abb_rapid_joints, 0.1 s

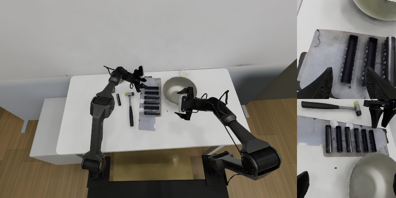R joints 17 72 -45 42 37 -99, 282 -123 220, 44 58 -69, 89 -15 43, 99. L joints -12 143 -117 -49 60 93, 509 49 77, 12 -69 -72, -99 -12 -5, 44. Camera -131 38 1007, 49 -1 -87, -3 -100 -1
T_ROB_R: MoveAbsJ [17.1,72.3,-45.5,42.1,37.0,-99.4], vmax, fine, tool0;
T_ROB_R: g_MoveTo 98.7;
T_ROB_L: MoveAbsJ [-11.5,142.9,-117.5,-49.2,60.2,93.1], vmax, fine, tool0;
T_ROB_L: g_MoveTo 44.5;

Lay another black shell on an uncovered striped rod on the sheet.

T_ROB_R: g_MoveTo 99.9;
T_ROB_L: MoveAbsJ [-5.0,141.0,-117.7,-44.1,59.2,83.5], vmax, fine, tool0;
T_ROB_L: g_MoveTo 45.4;
